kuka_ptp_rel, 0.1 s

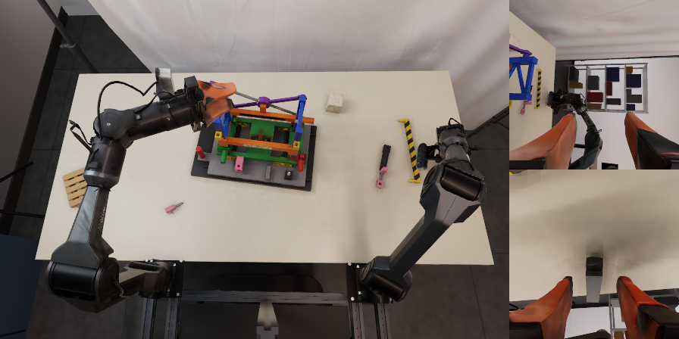R joints -27 130 -85 -37 50 -79, 337 -599 32, -13 -49 -86, 97 -25 0, 45. L joints 1 85 -82 -78 60 -7, 340 72 452, 42 -90 -15, 3 -16 99, 43. Camera 2 -3 980, 33 3 -94, 2 -100 -3

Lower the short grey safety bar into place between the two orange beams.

R: PTP_REL {A1 -0.26, A2 0.58, A3 -0.14, A4 -0.29, A5 -0.56, A6 0.19}
R: GRIP(43.9)
L: GRIP(43.6)
